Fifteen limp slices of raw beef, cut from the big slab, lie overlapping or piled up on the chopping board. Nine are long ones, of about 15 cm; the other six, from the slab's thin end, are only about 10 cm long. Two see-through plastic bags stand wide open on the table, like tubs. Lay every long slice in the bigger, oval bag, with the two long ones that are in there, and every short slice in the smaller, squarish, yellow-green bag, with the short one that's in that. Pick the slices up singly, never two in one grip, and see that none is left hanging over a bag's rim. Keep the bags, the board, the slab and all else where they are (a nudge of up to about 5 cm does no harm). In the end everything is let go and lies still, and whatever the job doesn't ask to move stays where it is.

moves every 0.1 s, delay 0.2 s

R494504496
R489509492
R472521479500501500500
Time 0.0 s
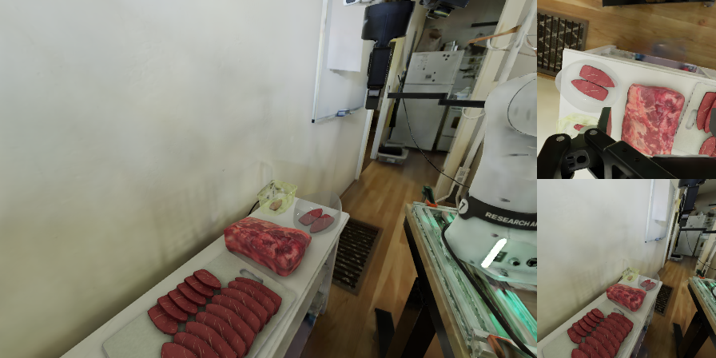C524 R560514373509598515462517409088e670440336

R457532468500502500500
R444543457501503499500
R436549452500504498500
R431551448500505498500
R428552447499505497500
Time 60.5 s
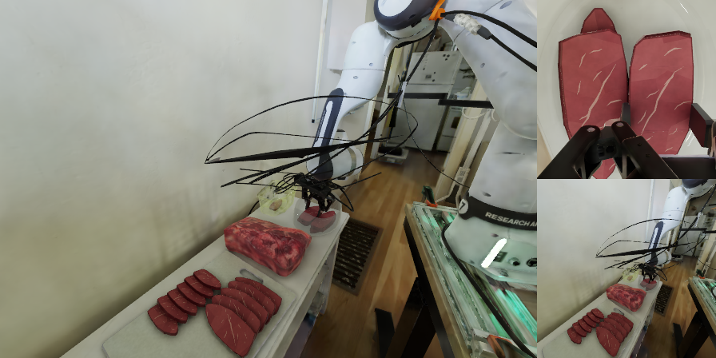C524 R552626443490599510428486568056e586463405

R496501501500499500514
R498502500500500500511
R499502500500500500511
R500501499500500500505
hold
hold
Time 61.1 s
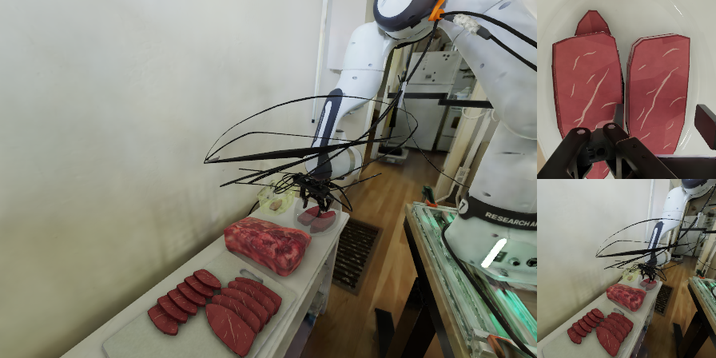C524 R551626443490599510427486567067e586462404

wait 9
R502492498
R503483497
R505459495
R507436492
R502422477499498499521
R496416462498497498521
R481431438498491497519
R469449419498486495511
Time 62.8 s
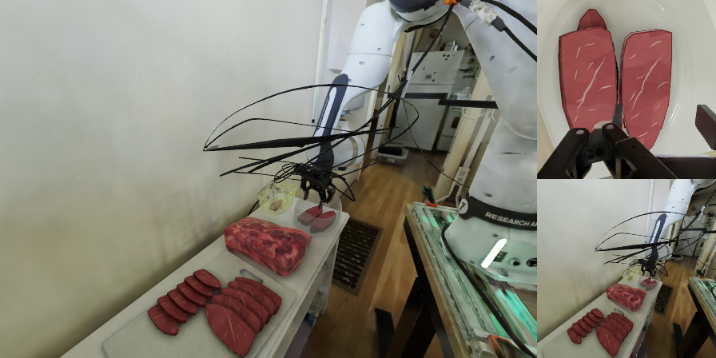C524 R551611443490599511426485565077e588453394

R461470409498480493500
R460484408499477491500
R460492413499474490500
R460495419500472489500
R458495424501470489500
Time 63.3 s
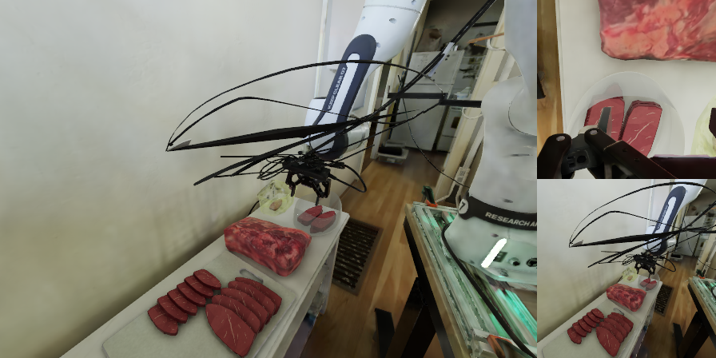C524 R534599411494600508410491542088e588442370

R455494428501469489500
R452495430502468488500
R451497431503467488500
R449500431503466488500
R448502431504465488500
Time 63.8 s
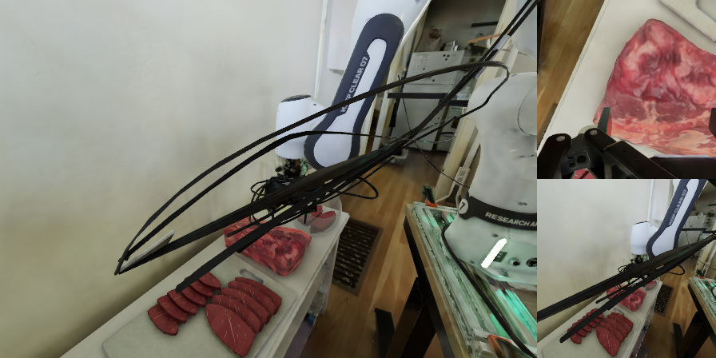C524 R519598382502600507400502504088e585442357

R447504432504464487500
R446504433504464488500
R444509434504466488500
R443513434505467489500
R448529443505470490500
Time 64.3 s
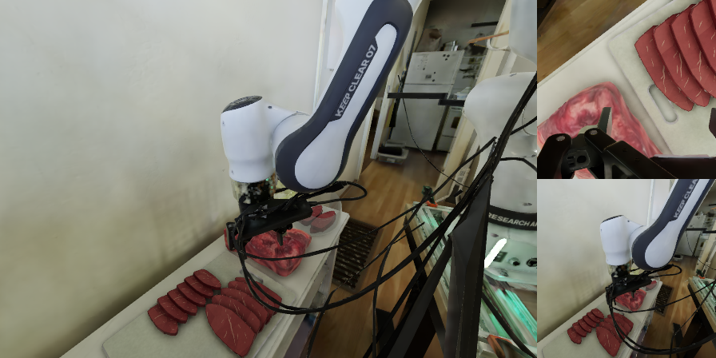C524 R500597348511599511412515455088e576451346

R453544450505473491500
R466563472505476492500
R476575490505479493500
R485570505505486495500
R489559510505492497500
